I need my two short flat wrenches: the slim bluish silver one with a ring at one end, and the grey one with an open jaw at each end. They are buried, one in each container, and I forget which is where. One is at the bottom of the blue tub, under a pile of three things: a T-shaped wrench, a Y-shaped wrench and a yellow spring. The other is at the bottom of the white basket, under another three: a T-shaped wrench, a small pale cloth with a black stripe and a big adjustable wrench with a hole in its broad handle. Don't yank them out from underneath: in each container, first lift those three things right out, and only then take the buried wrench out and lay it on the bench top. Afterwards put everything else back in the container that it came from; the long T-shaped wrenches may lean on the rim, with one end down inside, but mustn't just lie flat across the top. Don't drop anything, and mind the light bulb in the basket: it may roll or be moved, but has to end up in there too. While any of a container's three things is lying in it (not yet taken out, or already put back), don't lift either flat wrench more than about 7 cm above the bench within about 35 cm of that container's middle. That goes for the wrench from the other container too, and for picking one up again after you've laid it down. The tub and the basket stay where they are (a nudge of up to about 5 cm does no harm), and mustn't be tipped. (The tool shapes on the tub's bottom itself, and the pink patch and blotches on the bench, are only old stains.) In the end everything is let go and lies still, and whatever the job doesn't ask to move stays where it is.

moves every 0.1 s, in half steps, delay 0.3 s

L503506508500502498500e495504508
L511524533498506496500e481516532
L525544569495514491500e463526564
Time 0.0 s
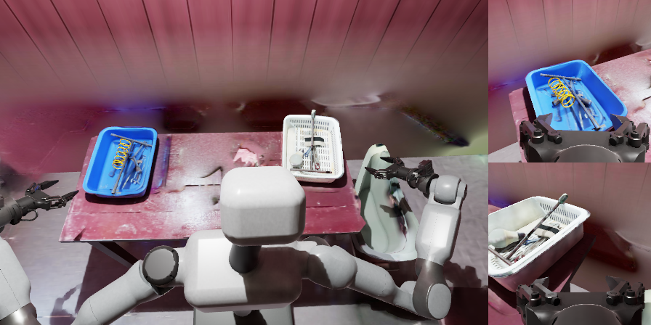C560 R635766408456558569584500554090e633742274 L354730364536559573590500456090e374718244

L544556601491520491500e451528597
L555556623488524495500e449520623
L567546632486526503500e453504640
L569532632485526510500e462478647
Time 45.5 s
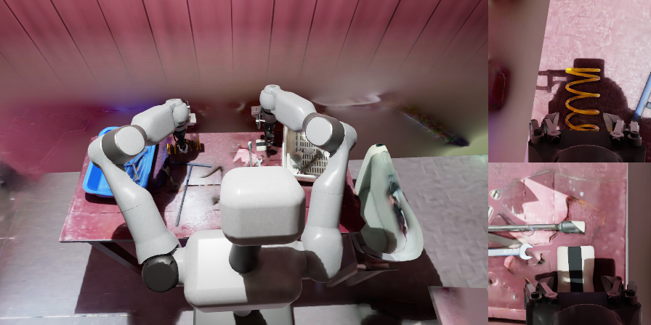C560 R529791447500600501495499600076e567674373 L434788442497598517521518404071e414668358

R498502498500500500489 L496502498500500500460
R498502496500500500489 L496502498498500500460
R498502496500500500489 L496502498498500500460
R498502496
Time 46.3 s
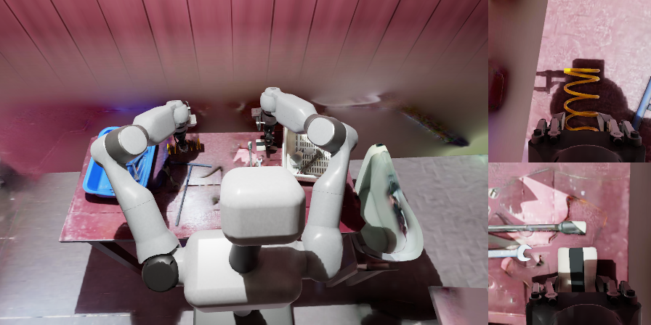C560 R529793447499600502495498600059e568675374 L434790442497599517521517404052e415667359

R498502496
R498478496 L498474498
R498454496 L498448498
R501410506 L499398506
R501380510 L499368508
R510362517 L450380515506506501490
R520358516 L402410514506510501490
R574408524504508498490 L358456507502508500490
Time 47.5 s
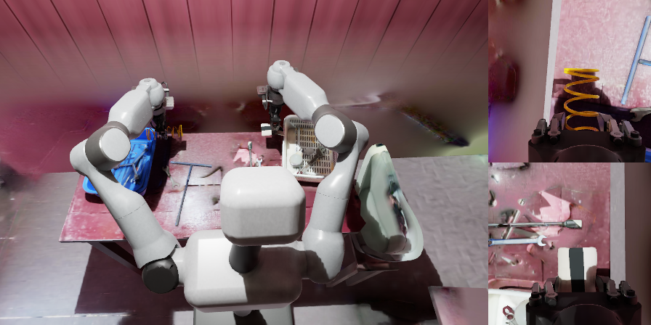C560 R537762446499600500497500600059e571663365 L414764442498599517512517402052e408659347

R626536521502514500490 L354514511502510498490
R575584510500508500490 L376552509502510500490
R534614506 L392584509502506500490
R507612493 L443598502
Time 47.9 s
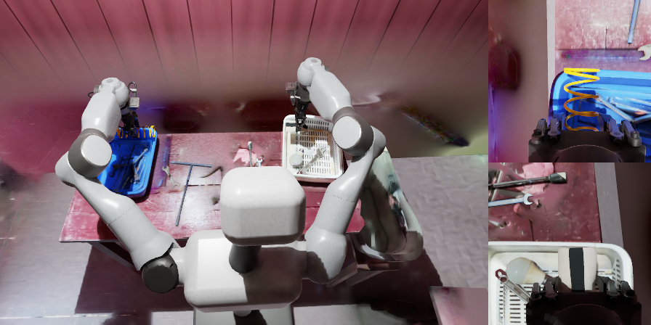C560 R563764451499600501506499600059e582666364 L384764443500599517502517401052e397667346

R503590492 L472586501
R502556500 L498556504
R500538500 L500538502
R500516502500500500514 L500514504502500500514
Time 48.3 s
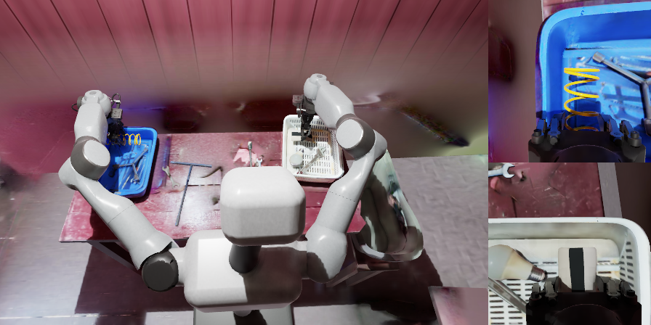C560 R570783452499600502508499600059e586673367 L367781444501599517498517401052e392679350

R500506502500500500511 L500504502500500500514
R502500504500500500509 L502500502500500500512
R502498504 L502498504
R502496504 L503496506e492504495
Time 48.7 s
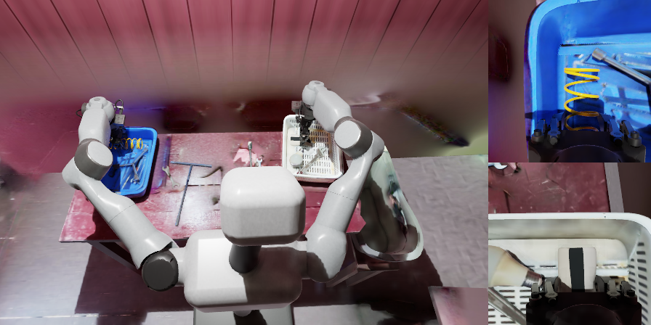C560 R570790451499600501508499600065e586677369 L366788444501599517498517401056e391682351

R500496504 L504496504e492504495
R500496504 L504498504
R500496504 L504498504
R500498502 L504498504
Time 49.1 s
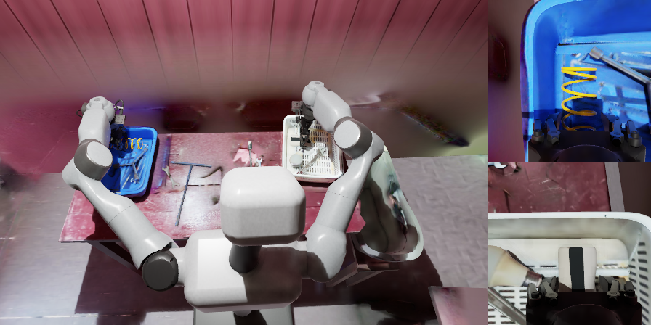C560 R570790451499600500508500600070e586677369 L366788443500599516498516401064e391683351

L504498504
L504498504
L502498502
hold
hold
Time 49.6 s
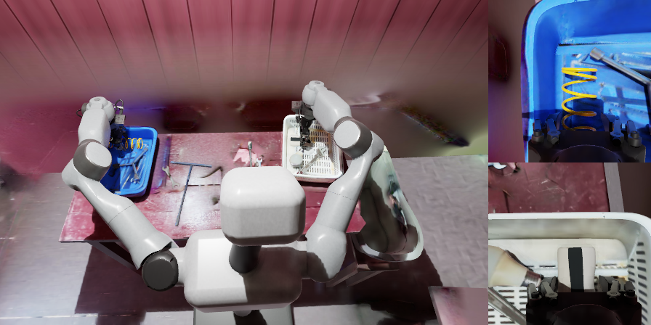C560 R570790451499600501508499600070e586677369 L366788444500599517498517401064e391683351

hold
R500474502 L500476500
R500450502 L500452500
R496410500502496498500 L515420494502510502500
R492386495502490498500 L528402485502518504500
R462390476502468498494 L563420460501538510494
R438408457502448496494 L591450441500554516494
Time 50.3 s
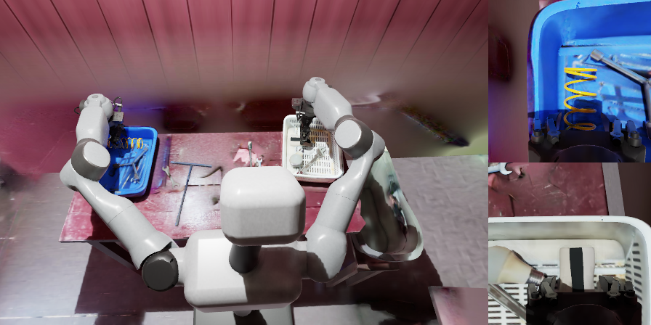C560 R569784451499600500508500600070e586674367 L367782443500599517497517402064e391680349

R418448439502436496489 L614484426498562518491
R414476437502434496493 L613498423498564518494e491452433
R415498429500432496489e481454468 L613508421498564516491e487466434
R415500431500432496493e475458469 L614506426503564514493
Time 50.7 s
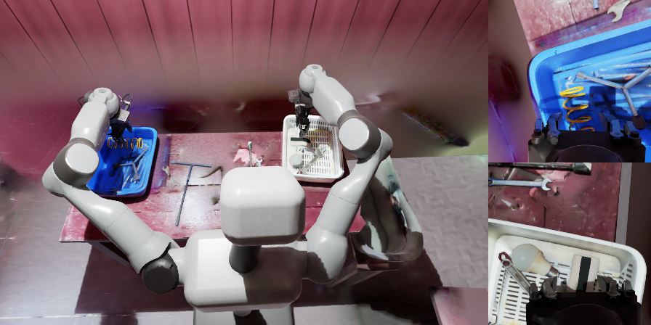C560 R561765445500600501481499598064e584663360 L379767437496598520468518407058e390666338

R421504431503432494489 L615506424504564517491
R417506433502432496493 L611508421504564515494
R413508430500432498489 L609510423507562513491
R415510433502434498493 L608508425509562513493
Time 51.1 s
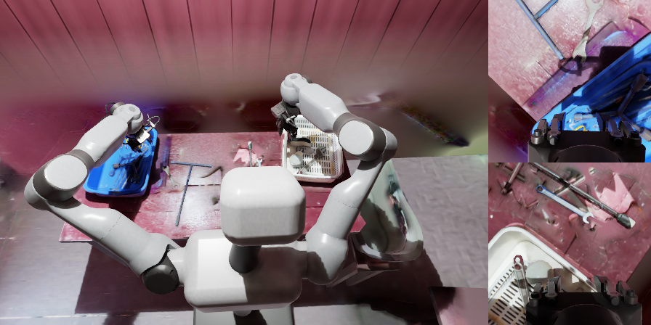C560 R544764433501600503437498578052e582655354 L400767424493597525428512432048e389658325

R417516433502434498489 L608508425511564513491e472510457
R415518431502432498492 L607512425511564511494e470518463
R424528438502440498491 L596522434509554509493
R433538445502446498494e500520522 L583528442509546509495
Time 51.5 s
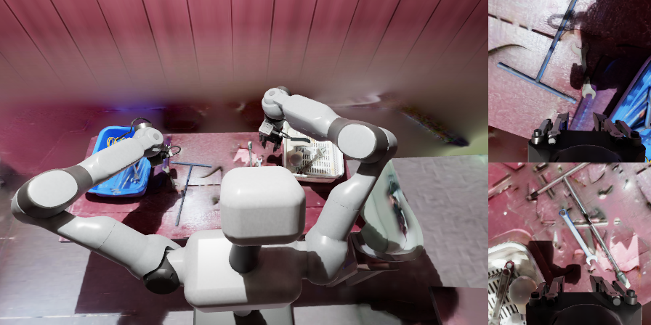C560 R527765420501600506408498540040e579651351 L421768411496594534405506471038e387655316

R460542464500466498500e507530531 L550532461506528505500
R476542475498484502500 L527536473500514502500
R493526491 L507522489
R499512494 L501510494
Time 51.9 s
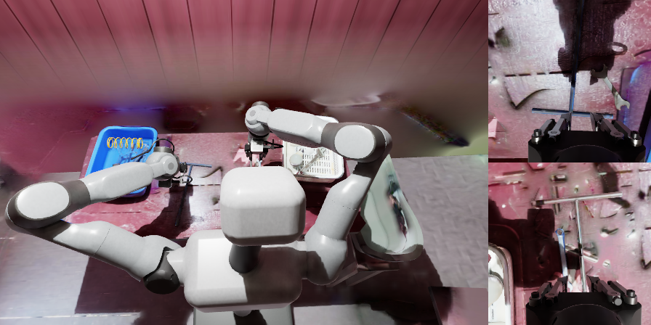C560 R513771410500600509400500500031e578652353 L438771400503591542400500507031e383658312

hold
hold
hold
hold
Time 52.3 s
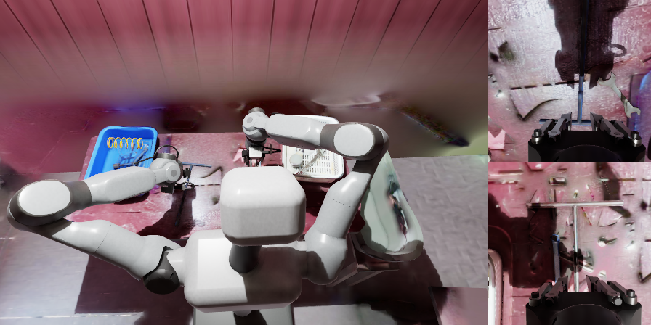C560 R511775408499600508400499496030e578655356 L441775398504591542401500511030e383659314

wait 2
R501524492 L497526494
R499550486 L495550487500502500500
R502576482 L497574486
R505586486 L501580492
R505568488 L500564498
R505546490e501532526 L500540502
R502522498498500498470e506524517 L499518506500502500470
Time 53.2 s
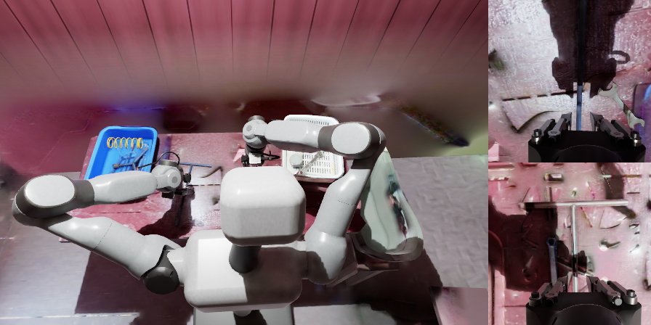C560 R510785407498600509400498496030e578658359 L440785397505590543401499512030e382663319

R500512496498500500470 L502508502500502500470
R500502502500500500481 L500502502500500500481
R500500502500500500491 L500502500500498500491
R500500502500500500491 L500502500500498500491
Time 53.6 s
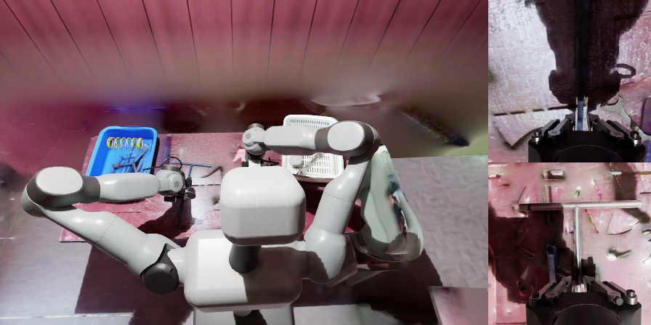C560 R511793405499600508400499496014e578663363 L440792397505591542401500513014e382666325

R500500502500500500491 L500502500498500500491
hold
Le494506497
Le492506497
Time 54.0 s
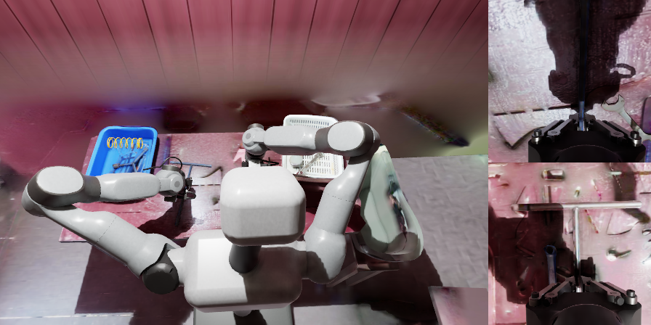C560 R511793405499600508400499496010e578663363 L440792397505591542401499513009e383666326

hold
hold
hold
R502476500 L498476500
